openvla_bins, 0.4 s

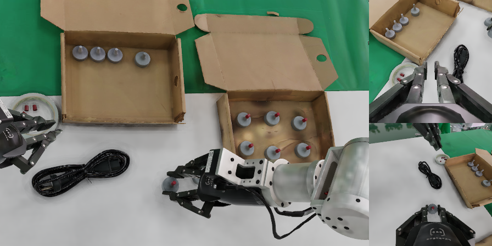R -21 119 848, -69 11 72, 23 -91 36, 31. L -232 12 756, 36 -14 92, 58 81 -11, 14. Camera 865, 26 -30 -92

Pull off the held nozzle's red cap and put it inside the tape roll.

115 76 117 133 123 112 0 207 130 143 108 153 204 27
